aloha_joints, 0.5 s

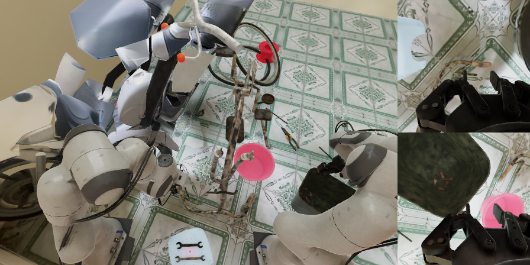R joints -38 14 1 -134 14 137 -56, 384 -653 361, -5 25 -97, -10 96 25, 49. L joints -56 20 5 -156 -31 175 39, 266 132 259, 0 0 -100, 88 48 0, 48. Camera -92 -25 1395, 54 3 -84, 9 -100 2
[-0.981, 0.348, 0.082, -2.722, -0.537, 3.059, 0.678, 0.55, -0.668, 0.241, 0.014, -2.346, 0.236, 2.396, -0.973, 0.55]

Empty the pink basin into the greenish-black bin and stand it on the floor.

[-0.981, 0.348, 0.082, -2.722, -0.537, 3.059, 0.678, 0.55, -0.681, 0.234, 0.031, -2.355, 0.232, 2.415, -0.979, 0.55]
